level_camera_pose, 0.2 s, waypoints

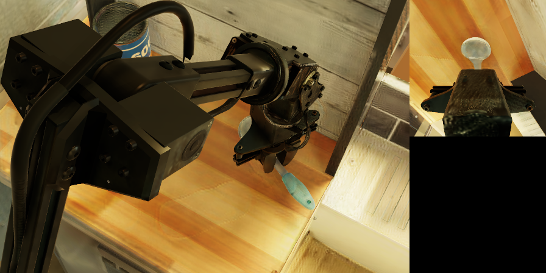R 76 603 323, -1 100 -1, 89 2 46, 14. Camera 645, 0 87 50, 100 0 0
R519651331499600499589502546014

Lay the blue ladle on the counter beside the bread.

R506652326499600500590500544000
